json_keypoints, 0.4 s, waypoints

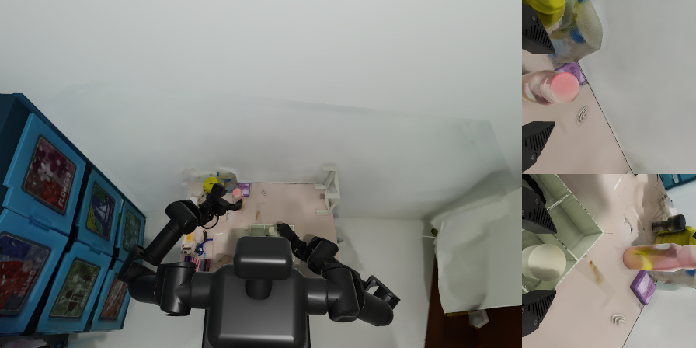R 327 -67 83, 49 49 -72, 71 -70 1, 70. L 465 133 186, 61 -36 -71, -50 -86 0, 81. Camera -82 7 1464, 47 0 -88, 3 -100 2
{"right": {"points": [268.3, -125.6, 169.2, 295.0, -35.1, 82.5, 358.9, -98.0, 83.0]}, "left": {"points": [392.0, 176.0, 271.5, 439.1, 89.5, 186.3, 490.1, 176.9, 185.9]}}

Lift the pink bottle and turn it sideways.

{"right": {"points": [269.0, -124.8, 169.9, 295.4, -33.9, 83.3, 360.1, -97.7, 83.7]}, "left": {"points": [407.8, 167.3, 255.1, 454.9, 80.7, 169.9, 506.0, 168.5, 169.5]}}
